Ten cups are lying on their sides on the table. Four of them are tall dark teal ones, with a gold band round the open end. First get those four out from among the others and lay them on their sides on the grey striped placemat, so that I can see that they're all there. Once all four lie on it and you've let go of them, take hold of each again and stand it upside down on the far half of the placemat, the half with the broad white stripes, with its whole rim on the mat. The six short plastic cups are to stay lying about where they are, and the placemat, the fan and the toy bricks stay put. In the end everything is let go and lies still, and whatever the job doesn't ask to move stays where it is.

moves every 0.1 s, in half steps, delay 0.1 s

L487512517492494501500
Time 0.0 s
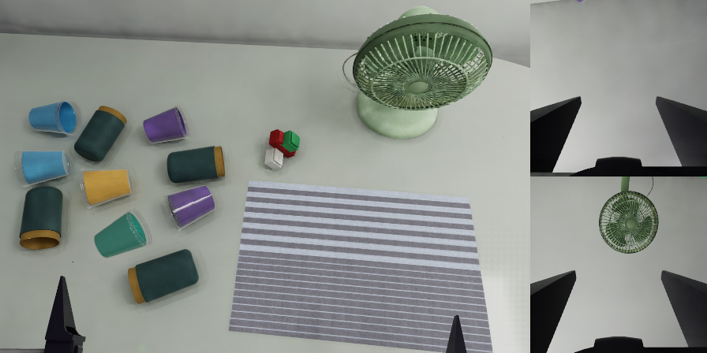C561 R571631272505503600400507504088 L424627282500494600401489499088

L474528532484488501500
R500496500 L458556553452482502500
L449572566426480502500
L440574577411480497500
L434582585399480492500
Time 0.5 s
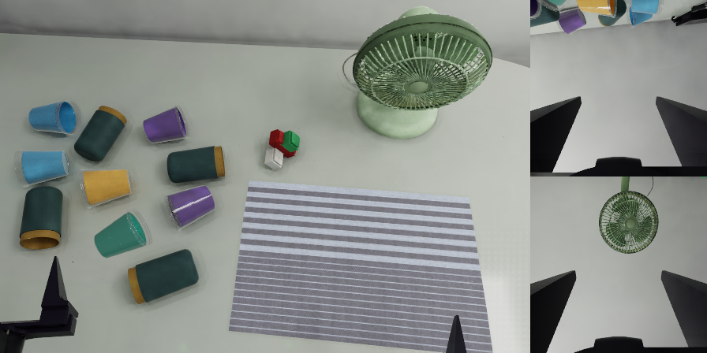C561 R571631272505503600400507504088 L418632289490513599401486492088

L427590592390482484500
L419596598382482479500
L414604603375482471500
L410610607369482464500
L410616607375482461500
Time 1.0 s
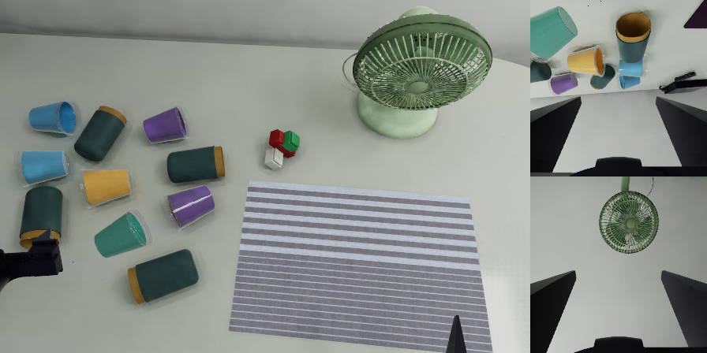C561 R571631272505503600400507504088 L406644304484568571401488489088

L410620607379482459500
L421616594403484465500
L434612579426488472500
L450594556446490478500
L470570532467494486500
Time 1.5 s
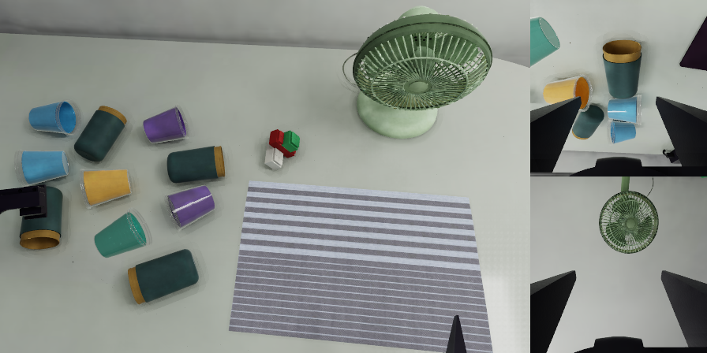C561 R571631272505503600400507504088 L395656318494596529401498485088

L489540513485498493500
L502512500
L504500504
L506500502
L506500500
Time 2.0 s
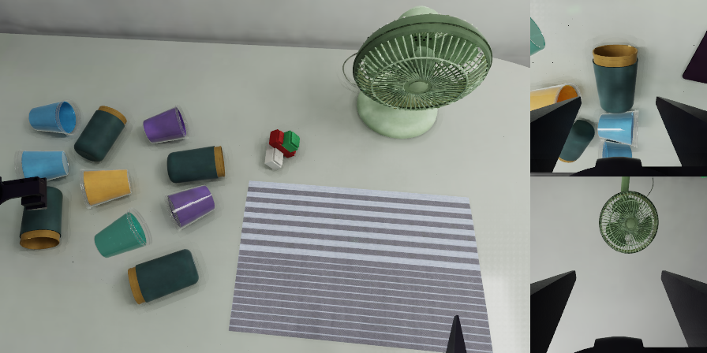C561 R571631272505503600400507504088 L392663321497598519402501483088

L504500500
hold
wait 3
L500522506
L501542514496500498500
L501566516
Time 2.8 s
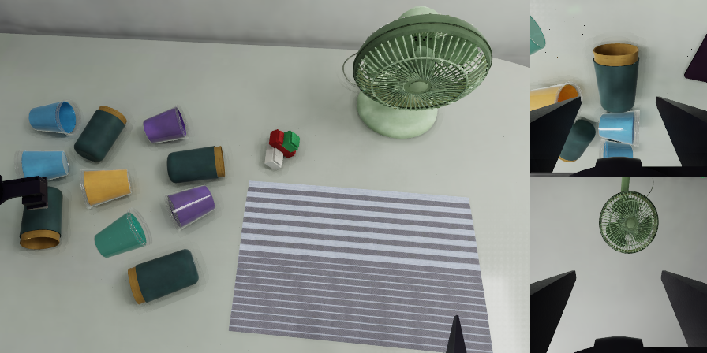C561 R571631272505503600400507504088 L392664321498598519401501483088

L501584512
L499576508
L500570502
L502548500
L502532500
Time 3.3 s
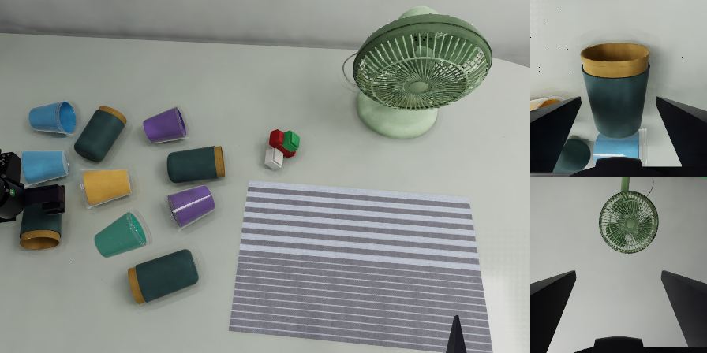C561 R571631272505503600400507504088 L392679325498598518401501484088

L502516498
L500506500
hold
hold
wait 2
L500502498500500500460
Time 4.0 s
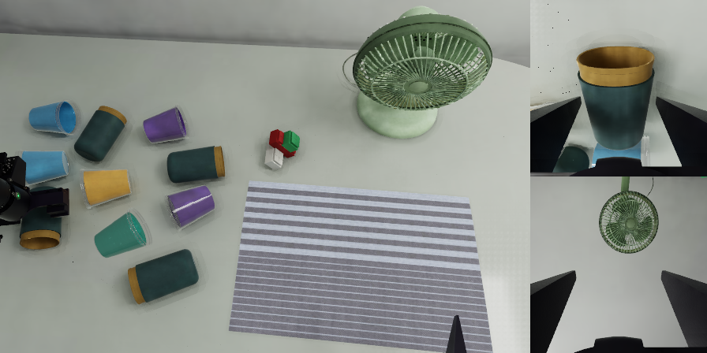C561 R571631272505503600400507504088 L392681325499599517401501483088

L500502500500500500460
L500502500500500500460
L500500500500500500460
L500472500500500500460
L500444500500500500460
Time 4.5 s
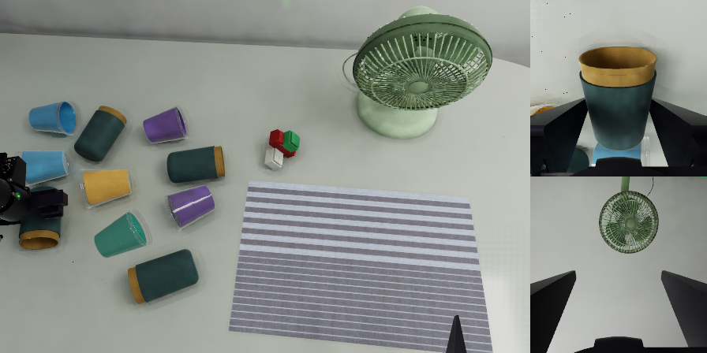C561 R571631272505503600400507504088 L392682325499599517401501483067

L508402499500506502490
L514368505506510504490
L544362501508522503490
L566372491508532501490
L599406478506542502490
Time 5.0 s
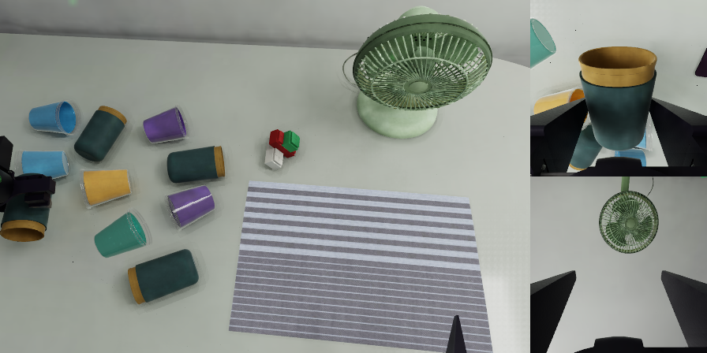C561 R571631272505503600400507504088 L396663322500599514401501490067

L618434471506548502490
L635468462504554500490
L641492455500556500490
L643508453500560500490
L643512455502562500490
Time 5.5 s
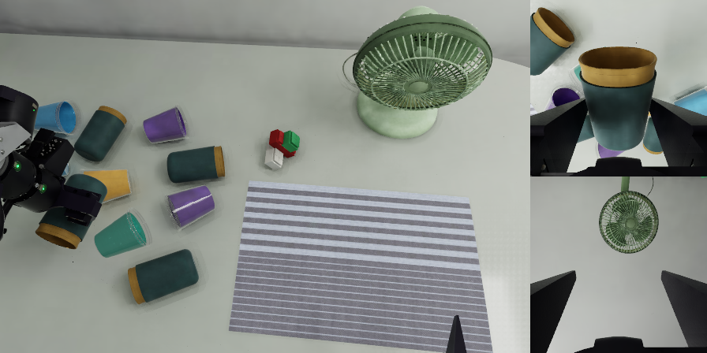C561 R571631272505503600400507504088 L426652314506599514406501533067

L643512453502562500490
L643512453502562500490
L643514453502564498490
L643516453500564498490
L643518453500562500490
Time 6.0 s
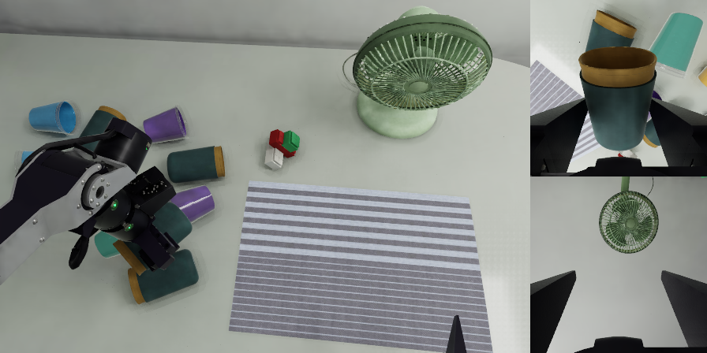C561 R571631272505503600400507504088 L458656304512599510434501575067

L643522453500562500490
L643526457502560498490
L641532457500556498490
L631548458500550500490
L621562461500544500490
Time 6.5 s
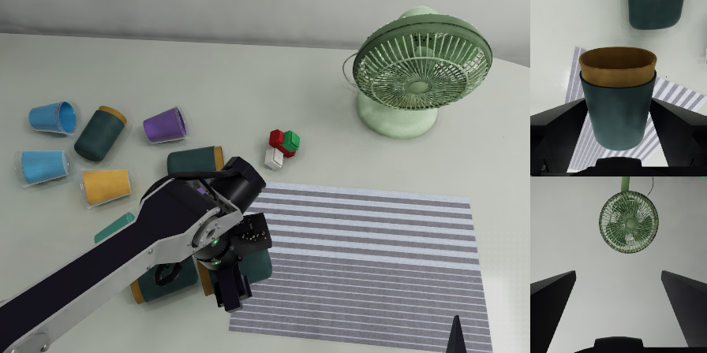C561 R571631272505503600400507504088 L487661295516599503472501596067

L584568472500530500490
L551568482498518500490
L521558492498508502490
L508548495
L500536498
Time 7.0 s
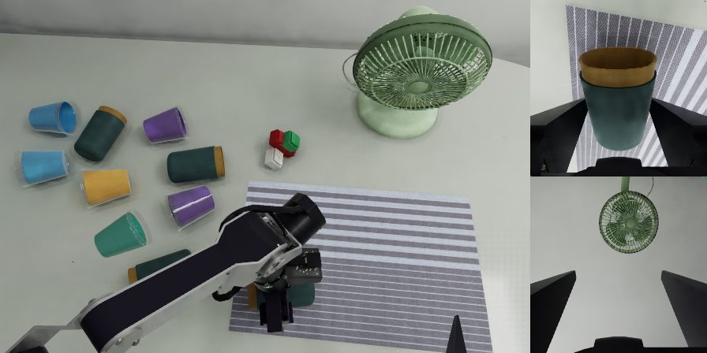C561 R571631272505503600400507504088 L506677290516599500494501600067

L500528498
L500514500
L500504500
hold
hold
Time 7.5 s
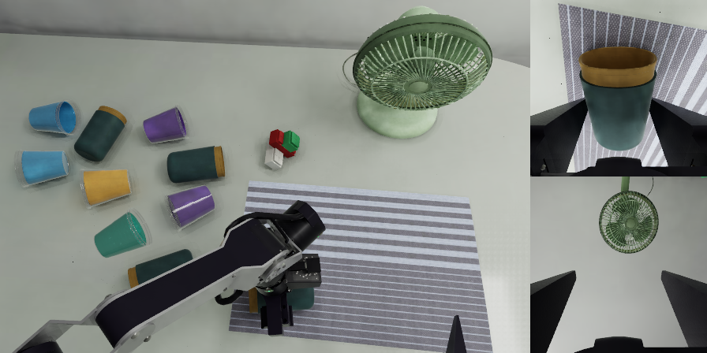C561 R571631272505503600400507504088 L506681290516599499494502600067

L500500500502500500522
L500500500502500500522
L500500500500500500518
hold
L496472502
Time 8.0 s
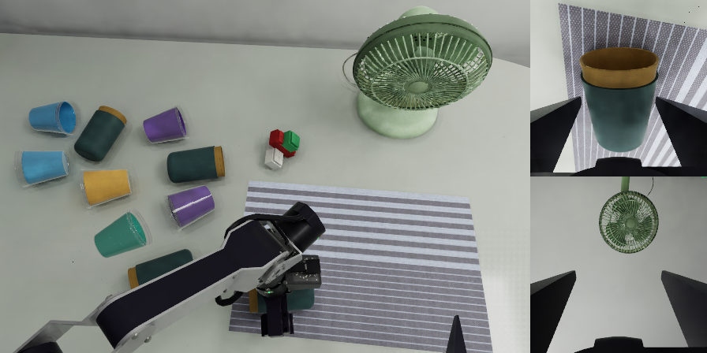C561 R571631272505503600400507504088 L506681289516599499494502600087

L492448503
L479420520502498496500
L469406538503498492500
L443418571501492486500
L425436592501490484500
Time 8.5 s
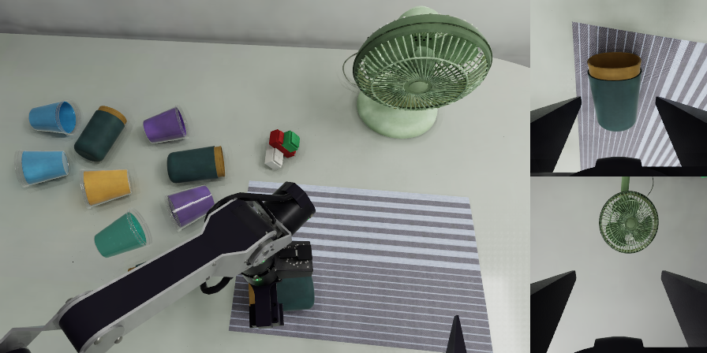C561 R571631272505503600400507504088 L501669292517598498495503600087

L406460609503486486500
L402476612503486486500
L400490612503486484500
L398500612503488486500
L398506612505490488500
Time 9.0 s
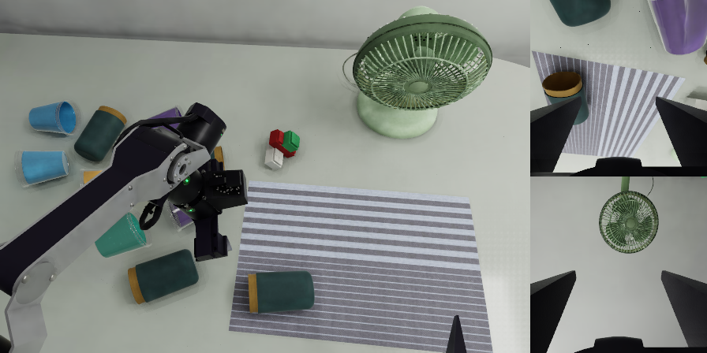C561 R571631272505503600400507504088 L481661316531595502490501599087

L398506614507490485500
L400510612509492485500
L398512612509494487500
L411516597505494492500
L424520584504490496500
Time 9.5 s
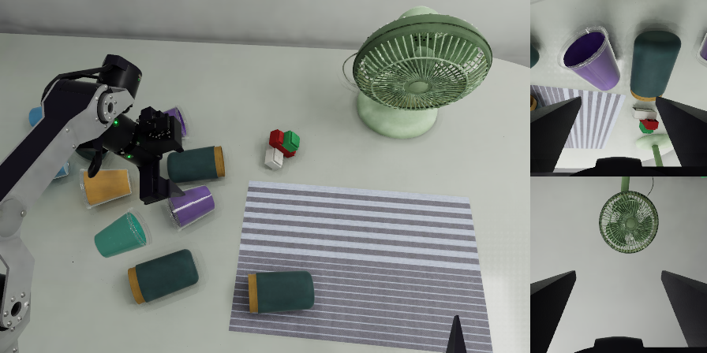C561 R571631272505503600400507504088 L459661341541591510487495599087

L452522556502492498500
L475522536
L491516515
L496508506
hold
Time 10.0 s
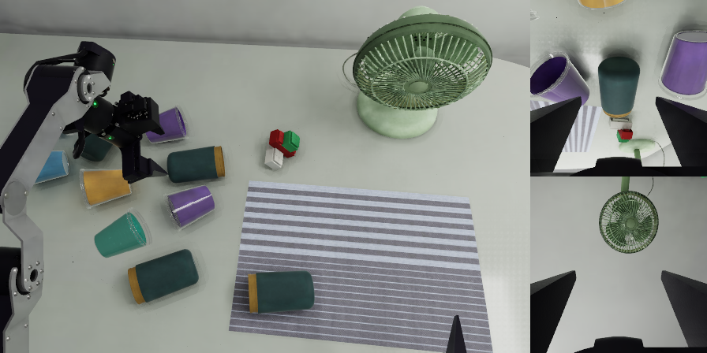C561 R571631272505503600400507504088 L451664351542590513483494598087

hold
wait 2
L508520501500494500500
L516538505500488500500
L528560502498492500500
L536568501498502500500
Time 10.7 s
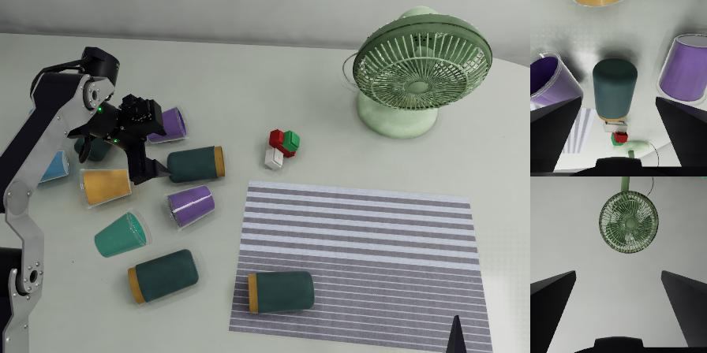C561 R571631272505503600400507504088 L452668352542589516478493597087

L534566501
L528564500496504500500
L518546499
L512530501
L506514502
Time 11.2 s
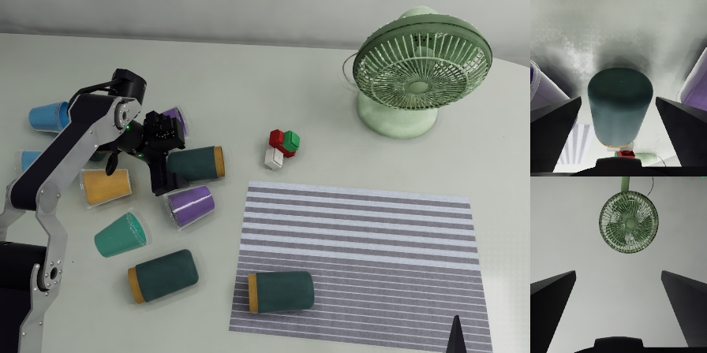C561 R571631272505503600400507504088 L458681353542590513481495598087

L504502502
L502498502
L504498502
hold
hold
hold
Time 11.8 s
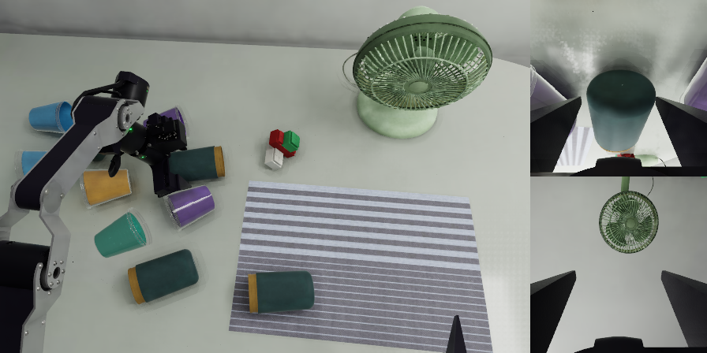C561 R571631272505503600400507504088 L459682353542590513481495598087

hold
hold
hold
L498500500500500502460
L498500500500500502460
L500500500500502500460
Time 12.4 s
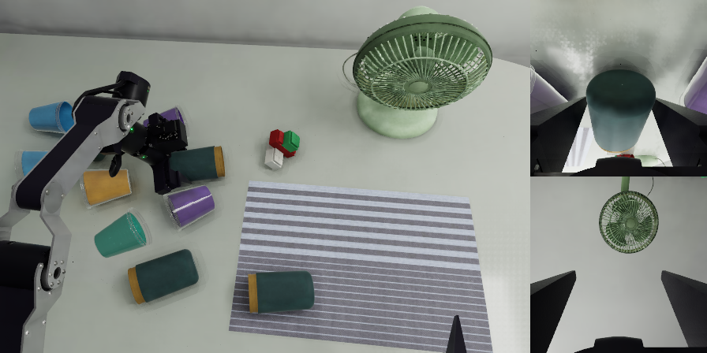C561 R571631272505503600400507504088 L459682353542590513480495598070

L500498500500502500460
L502470500500500500460
L502446500500498500460
L519416490498486504490
L539394481499474508490
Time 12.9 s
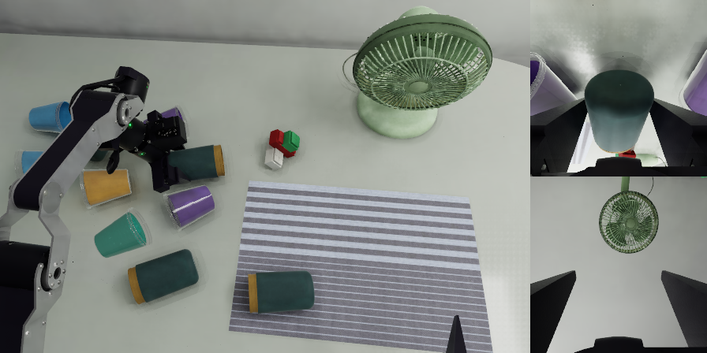C561 R571631272505503600400507504088 L459678352540591512477497597067

L579398456501468510490
L606412438501464510490
L624442418501464508490
L630460412504464506490
L629482408506464502490
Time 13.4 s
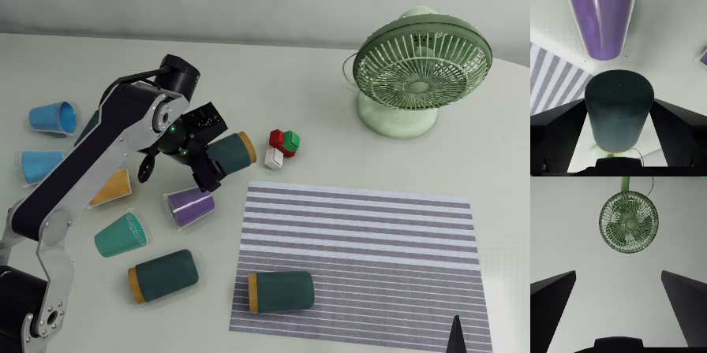C561 R571631272505503600400507504088 L478661341526594522443496582067

L629496408510466497490
L610532419512466495490
L595560429509466491490
L558578447506474494490
L529584466504484498490
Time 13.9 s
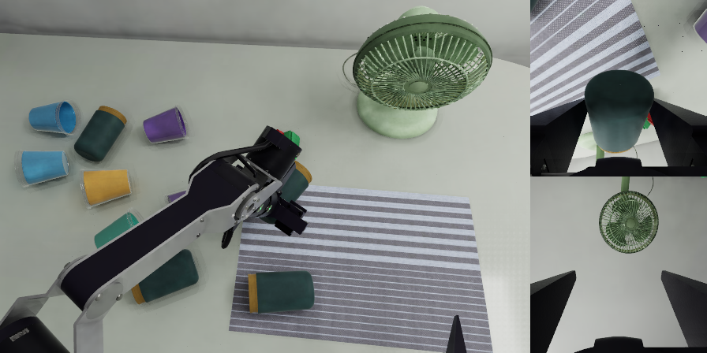C561 R571631272505503600400507504088 L504666325521590538418495557067

L507572485500492500490
L497562492
L496544496
L496532498
L498518500
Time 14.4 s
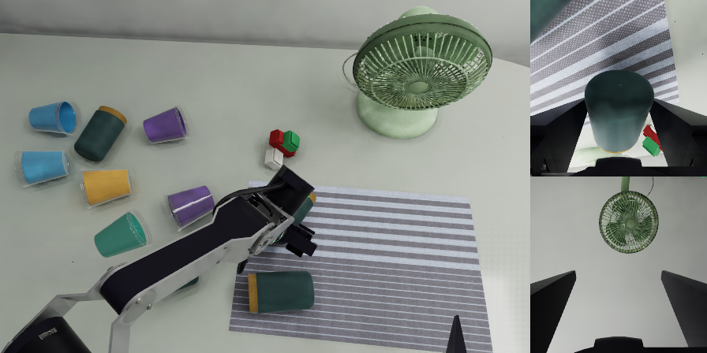C561 R571631272505503600400507504088 L506679322519590540415495552067

L498508500
hold
hold
hold
L498502502500498500522
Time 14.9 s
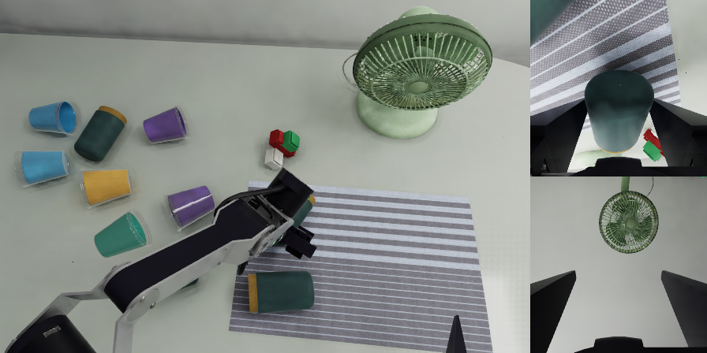C561 R571631272505503600400507504088 L506681322519590540415495552067

L498502502500498500522
L500502500500500500519
hold
L493472490
L488444479
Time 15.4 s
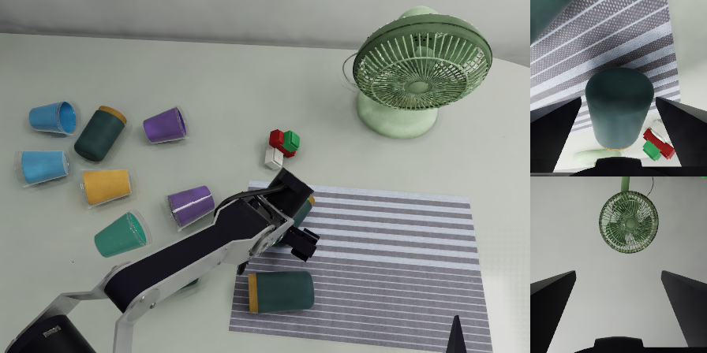C561 R571631272505503600400507504088 L506681321519590540415495552087

L468406480500504500500
L453382490
L417392514
L388414535502494498500
L364452553500486498500
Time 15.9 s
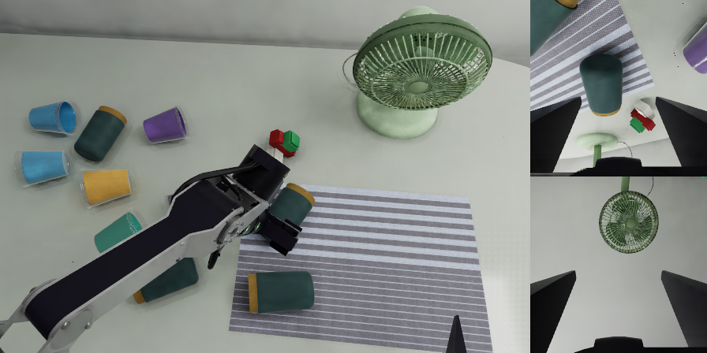C561 R571631272505503600400507504088 L495661320519590539416494554087

L354478561498484500500
L351498568498484500500
L351506570498484500500
L351512570500484500500
L353514571500484498500
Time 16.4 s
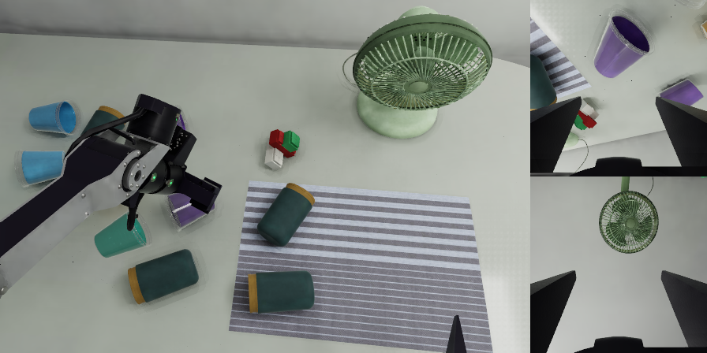C561 R571631272505503600400507504088 L462657334516590540411495546087

L353514571500486498500
L353514573500486500500
L353518571500488500500
L353520571502490498500
L365524567500488498500
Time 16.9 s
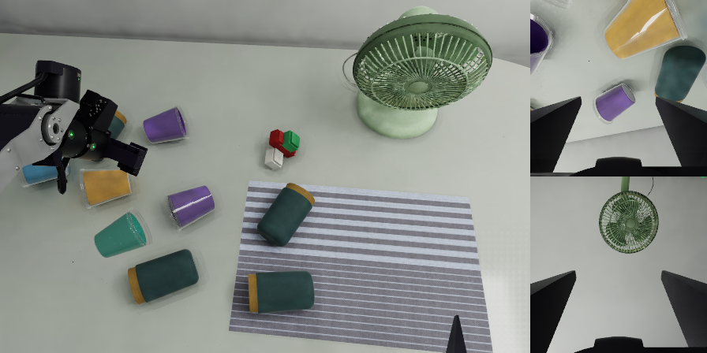C561 R571631272505503600400507504088 L429659351513589543408495539087

L374528562500486500500
L415530545500488500500
L448530530498492500500
L481520513
L494510506
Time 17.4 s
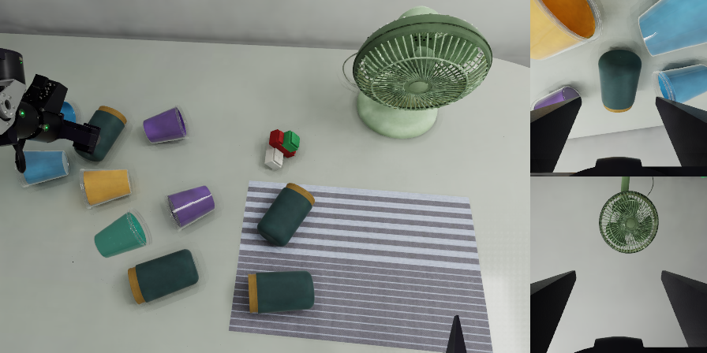C561 R571631272505503600400507504088 L408664362510589545405495530087

L500504500
hold
hold
L503522508
L505540518500498500500
L508564527
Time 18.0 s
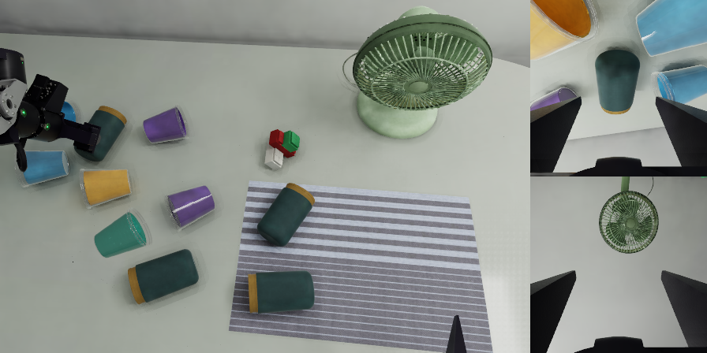C561 R571631272505503600400507504088 L407666363509589545405495530087

L510576531
L510572529498502500500
L508564525
L505544518
L505528512
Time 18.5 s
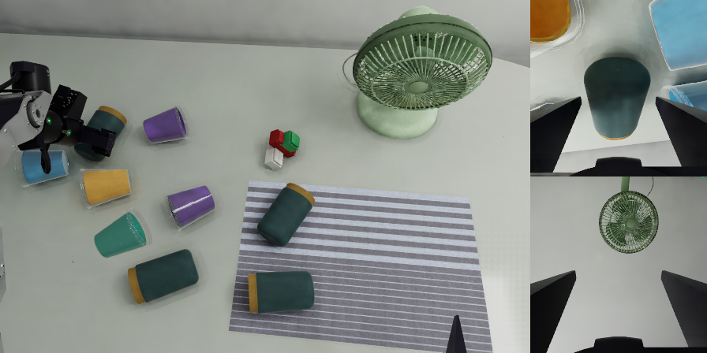C561 R571631272505503600400507504088 L409679370510589544405495530087

L504512506
L502504504
hold
hold
hold
L500500502500500500460
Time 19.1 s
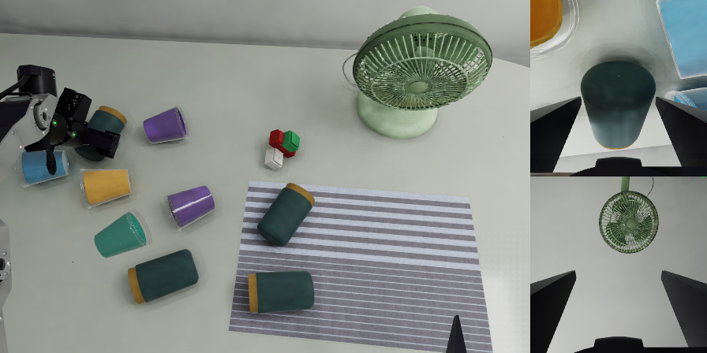C561 R571631272505503600400507504088 L409682371510589544405495531087

L502500502500500500460
L502500502500500500460
L500500500500500500460
L502470500498500500460
L502442498498500500460
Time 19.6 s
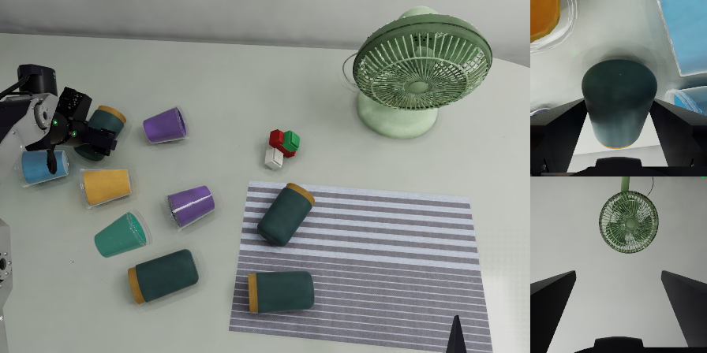C561 R571631272505503600400507504088 L409682371510589544405495531067

L518402497502504500490
L532374494506506500490
L569374481508514499490
L598390470508518499490
L627426452504524500490
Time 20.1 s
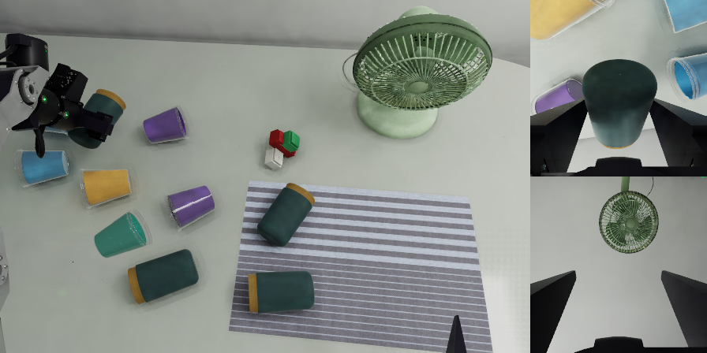C561 R571631272505503600400507504088 L417663367512590543406496535067

L642454441502528500490
L646476437502530500490
L646484437502530500490
L644488437502530500490
L644490437502532500490
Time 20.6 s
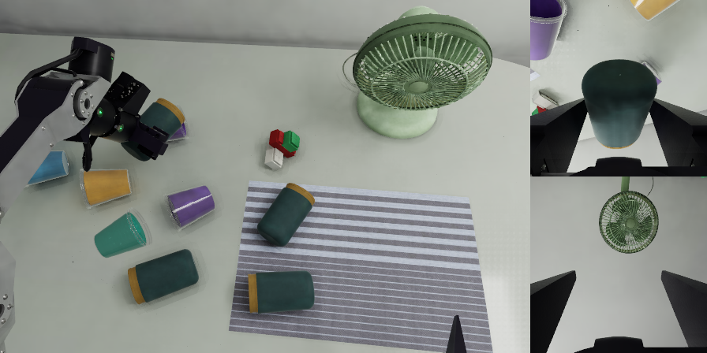C561 R571631272505503600400507504088 L449656354521590539416496555067

L644490437502532500490
L642490437502532500490
L644490437502532498490
L644492437502532498490
L644492437502532500490
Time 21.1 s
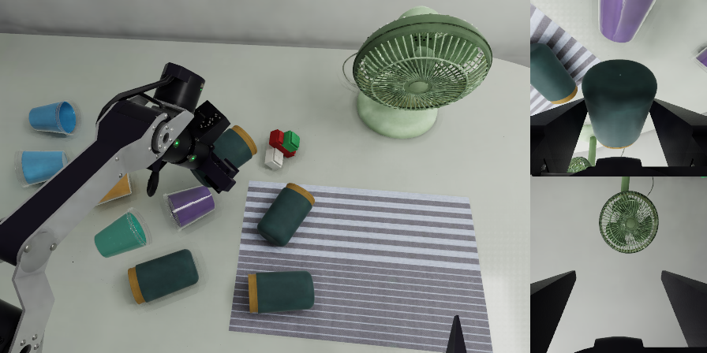C561 R571631272505503600400507504088 L482656340530590532433496574067

L644496437502532500490
L644498439502532500490
L644502439500532500490
L642514439500530500490
L642526439500528498490
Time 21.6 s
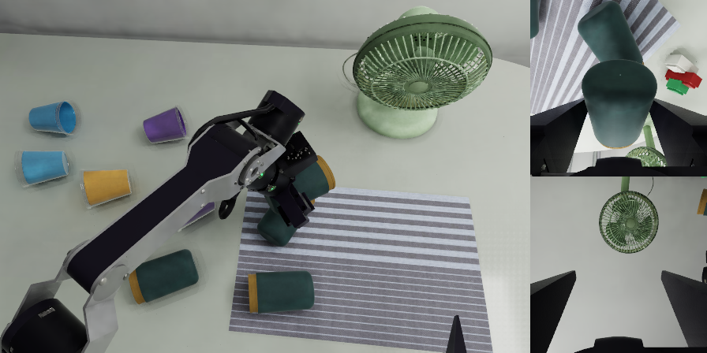C561 R571631272505503600400507504088 L515655326538589525453495588067

L626556442500524500490
L610580449500522500490
L574592466498514502490
L543594481498508502490
L515576493
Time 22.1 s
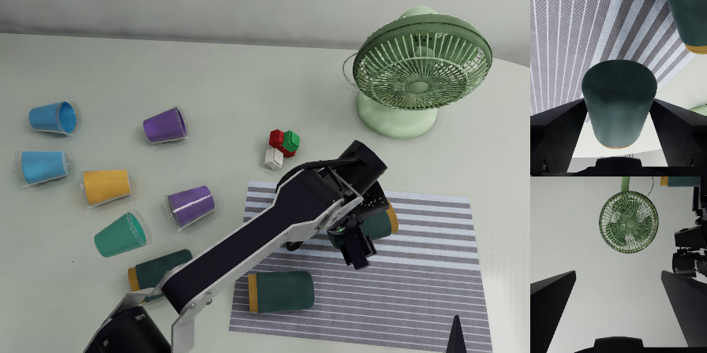C561 R571631272505503600400507504088 L540670315542589518469495595067

L504556498
L498540498
L498528500
L498516502
L500504502
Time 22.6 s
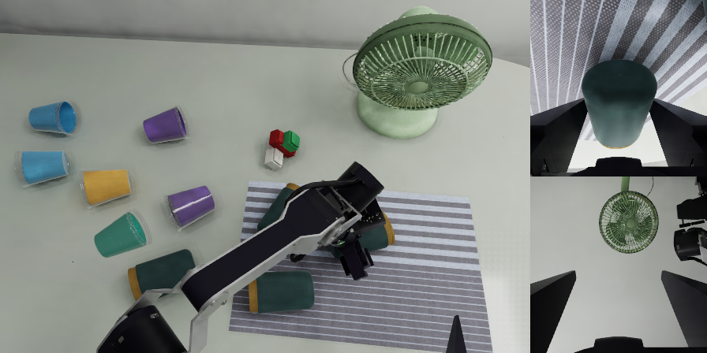C561 R571631272505503600400507504088 L541681315541589517470496595067

hold
hold
L498500500500500500522
L498500502500500500522
L500498502500500498519
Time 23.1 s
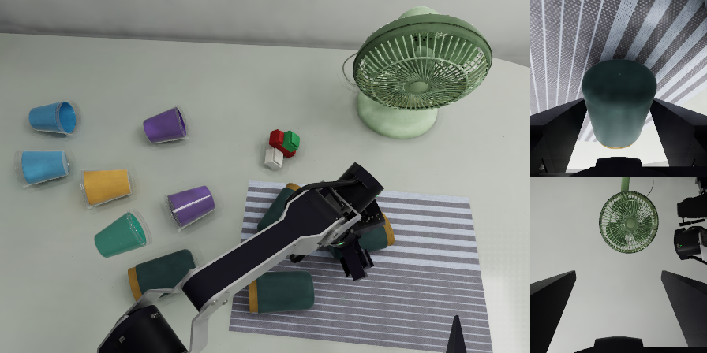C561 R571631272505503600400507504088 L541681315541589518469496595077

hold
L488472495
L475446492
R473506508498486498500 L448414504502494500500
R443514514494474494500 L427396516502488498500
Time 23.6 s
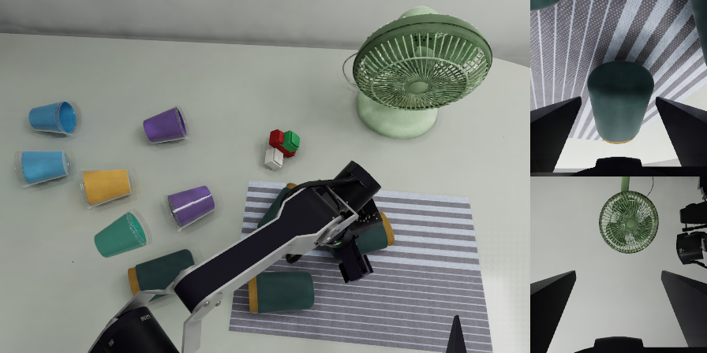C561 R570631272503502600400507503088 L538677313541590517469496595087

R405528523478458480500 L392408534502480498500
R384540531467448468500 L371424550502474498500
R374538534463444459500 L358450559502470500500
R372536534462442453500 L354462561502468500500
R368534536464440453500 L352474561500468500500
